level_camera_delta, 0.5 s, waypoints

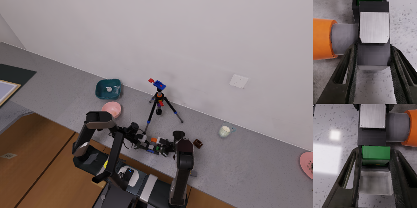R 19 1075 415, -69 68 24, 32 0 95, 27. L -56 1096 436, 78 57 -27, -33 0 -95, 32. Camera 1152, 0 81 59, 100 0 0

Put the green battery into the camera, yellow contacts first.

R501515500500500500473 L500500500500500500468
